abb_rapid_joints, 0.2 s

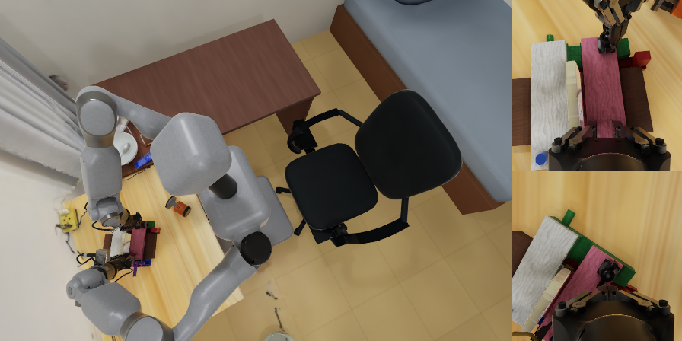R joints -103 -71 56 110 -105 18 33, 417 -99 51, 6 12 -99, -98 -17 -8, 0. L joints 131 71 -84 -78 -50 8 61, 487 -8 31, -16 -27 -95, -86 50 0, 19. Camera -7 210 1188, -13 -28 -95, -90 43 0
T_ROB_R: MoveAbsJ [-102.8,-71.2,56.2,110.3,-105.5,18.3,32.5], vmax, fine, tool0;
T_ROB_R: g_MoveTo 0.0;
T_ROB_L: MoveAbsJ [131.4,71.5,-84.1,-78.4,-50.4,7.9,60.9], vmax, fine, tool0;
T_ROB_L: g_MoveTo 18.7;

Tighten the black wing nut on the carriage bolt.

T_ROB_R: MoveAbsJ [-103.4,-71.2,55.6,108.6,-106.2,17.5,33.3], vmax, fine, tool0;
T_ROB_L: MoveAbsJ [131.8,71.6,-84.2,-78.4,-50.4,7.9,60.5], vmax, fine, tool0;
T_ROB_L: g_MoveTo 20.0;
